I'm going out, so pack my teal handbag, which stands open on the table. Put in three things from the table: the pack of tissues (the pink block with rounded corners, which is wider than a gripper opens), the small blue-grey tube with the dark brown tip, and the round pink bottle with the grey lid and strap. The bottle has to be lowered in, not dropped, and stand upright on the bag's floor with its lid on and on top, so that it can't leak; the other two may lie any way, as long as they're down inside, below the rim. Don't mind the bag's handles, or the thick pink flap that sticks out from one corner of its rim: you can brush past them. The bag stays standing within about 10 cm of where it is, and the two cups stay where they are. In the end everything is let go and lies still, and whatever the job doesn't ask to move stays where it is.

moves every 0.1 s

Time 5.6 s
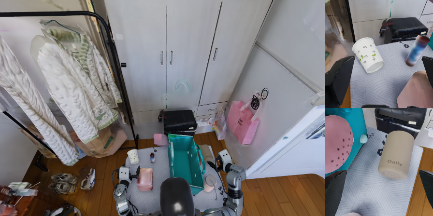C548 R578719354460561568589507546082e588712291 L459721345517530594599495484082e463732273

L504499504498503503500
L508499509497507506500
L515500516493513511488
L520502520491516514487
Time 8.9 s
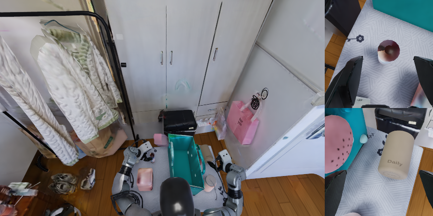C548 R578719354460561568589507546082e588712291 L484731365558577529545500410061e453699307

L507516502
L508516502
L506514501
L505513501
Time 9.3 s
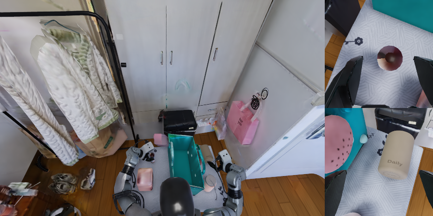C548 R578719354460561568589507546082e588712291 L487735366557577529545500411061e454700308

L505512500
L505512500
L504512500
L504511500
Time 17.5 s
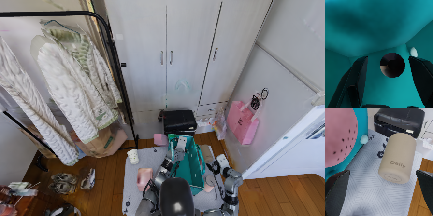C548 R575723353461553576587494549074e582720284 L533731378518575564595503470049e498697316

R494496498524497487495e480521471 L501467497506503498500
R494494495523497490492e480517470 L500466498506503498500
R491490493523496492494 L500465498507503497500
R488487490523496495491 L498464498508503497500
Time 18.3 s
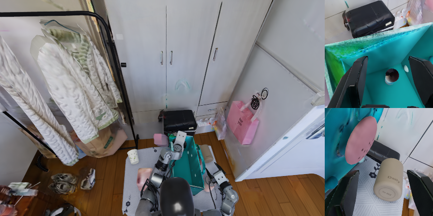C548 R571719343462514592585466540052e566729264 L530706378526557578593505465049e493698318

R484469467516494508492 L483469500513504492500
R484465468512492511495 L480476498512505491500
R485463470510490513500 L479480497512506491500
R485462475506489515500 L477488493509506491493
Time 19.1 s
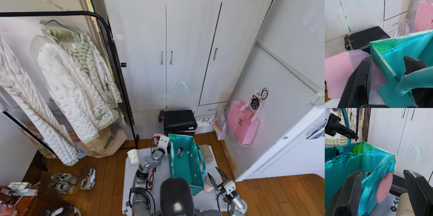C548 R564695329446489583584485553046e571726259 L512700374542535584590499456036e472709313

R486481507489493510500e538483507 L472505485502503492492
R482490513485494508500 L470507483501502493489
R482497518483495506500 L467510482500501494492
R479505524482497503500 L467510480499501494488e466511470
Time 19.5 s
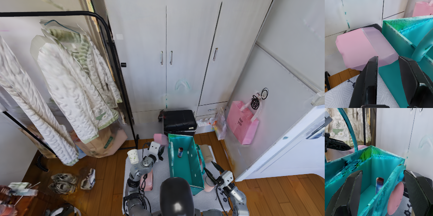C548 R558690335441498581581498559046e584720267 L501705367545533583589494454022e462715305

R478510529482499502500 L465511479499501494491e466509467
R474513535482500500500 L464511479498500495489
R471516539482500499500e513478549 L466508479499500495493
R468518543482502498500e505477552 L465508479498499496488
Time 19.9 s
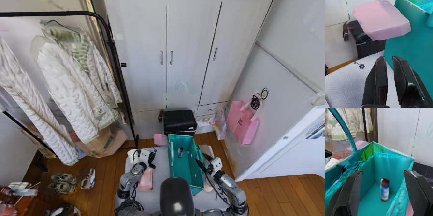C548 R548691347441512580581504559046e589713285 L490712358547535581588488453006e452718292

R466518546482504498500 L464509479497498497491
R465518545483507497500 L464509479497497498500
R465523543481508494500 L464508479497496498500
R468521539482511493500 L465507480497496499500
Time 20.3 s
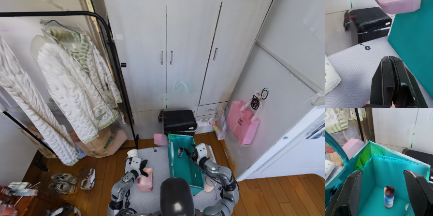C548 R535694362449528581586508551046e584705304 L479717349547539579588483456000e447719280

R470519536482512493500 L465507481496495500500
R472519530482514493500 L465506482496495500500
R475515527484515493500 L466508481496495500500
R475514521484516493500 L467507481496494501500
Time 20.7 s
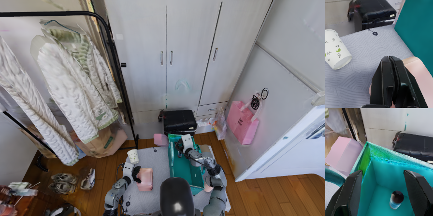C548 R525698372463545581592508538046e572698316 L471721343545543578589480459000e445717271

R477512518484516493500e451484522 L467506481496494502500
R477509513484517493500e449483517 L469505482495495502500
R479507509484517492500 L469507482495495502500
R487503506488516492500 L473505485496495501500
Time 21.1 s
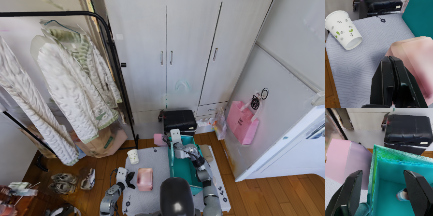C548 R515700377486563576599503516046e554691323 L462724335541549576591478465000e444715262

R491502503491513494500 L477504488497495501500
R495501501495507497500 L484500494498496501500
R497498501499503499500e488498500 L489500497499497501500
R498496500e493501500 L492500499
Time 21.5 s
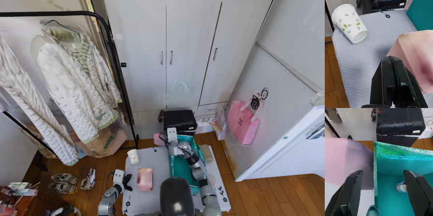C548 R514702377495569573600500507046e548688323 L459725333540551576592478467000e444714259

R499494501 L493500499
R500494501 L493500499499497500500
R499494500 L493500499
R498495500 L494501499
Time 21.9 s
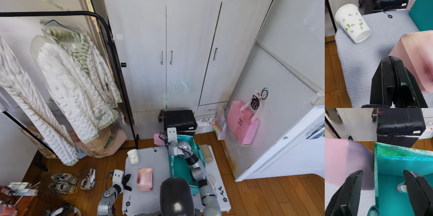C548 R514702377495568573600500507046e547688323 L457725333538551577593479469000e444714259

R498496500 L498501499
R498497500
R499498500
hold
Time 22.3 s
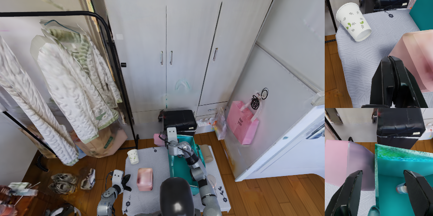C548 R514701377495568574600500507046e547688323 L457725332538551577593478469000e444714259

hold
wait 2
R498508502
R498515503
R498518504
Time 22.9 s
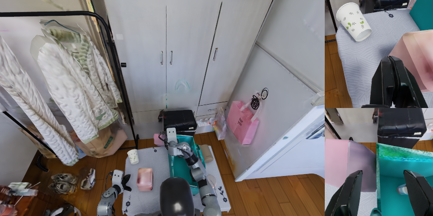C548 R513703377495567574600500507046e547689323 L457725332538552577593478469000e444714259

R499516503
R499513503
R500512502e494508498
R500511502e494508498
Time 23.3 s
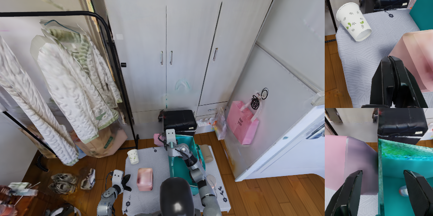C548 R513707378495567574600500507046e546692322 L457725332538552577593478469000e444714259

R501511502
R503509503
R500510501
R500507501499501499460
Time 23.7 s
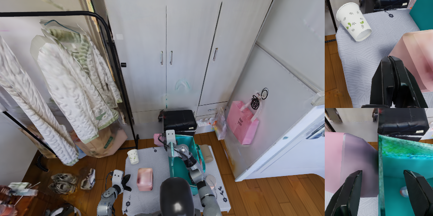C548 R513710379495567574600500507046e546694322 L457725332538552577593478469000e444714259

R500504500499500499460
R501504500499500499469
R500503500500500500489
R501502500500501499495
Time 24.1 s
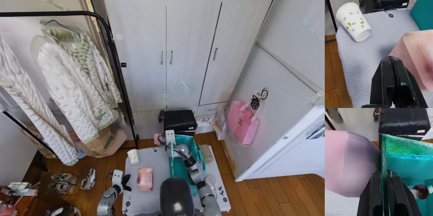C548 R512710379494567574600500508006e545694322 L457725332538552577593478469000e444714259

R501502500500501499495
R501502500499501500495
R501502500
R501502500
R501502500
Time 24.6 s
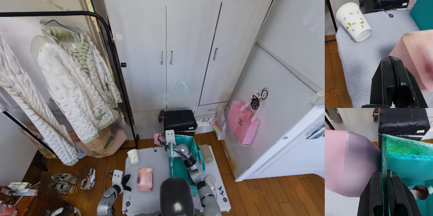C548 R512710379495567574600500507005e545694322 L457725332538552577593478469000e444714259

R501502499
hold
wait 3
R496501500500498500496
R491501499500496500496
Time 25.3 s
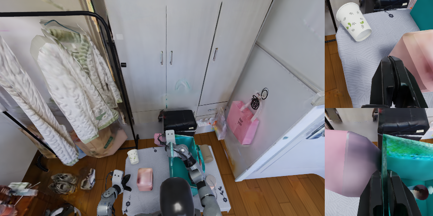C548 R512710379495567574600500507005e545693322 L457725332538552577593478469000e444714259

R483501498500492500496
R476500497500489500496
R470500496500486500496
R468500495499484500496
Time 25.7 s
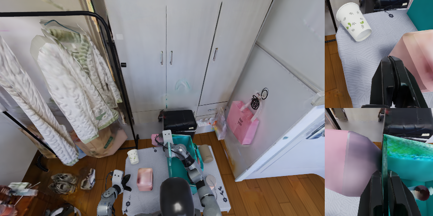C548 R507710379489567573599498516005e544692322 L457725332538552577593478469000e444714259

R467500493499483500496
R468500491499483501496
R468500489500482502496
R469500488500482501496
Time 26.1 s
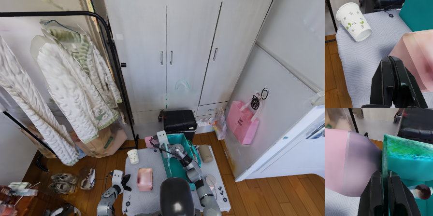C548 R498710377477567570595499532005e541689322 L457725332538552577593478469000e444714259

R471500487500481500496
R473500487499481500496
R476500486499481500496
R478501485499482500496
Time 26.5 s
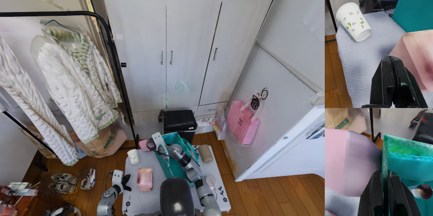C548 R491710373465567565587499549005e541687322 L457725332538552577593478469000e444714259

R480500483499482500496
R481500482499481500496
R483500481499480500496
R484501480499480500496
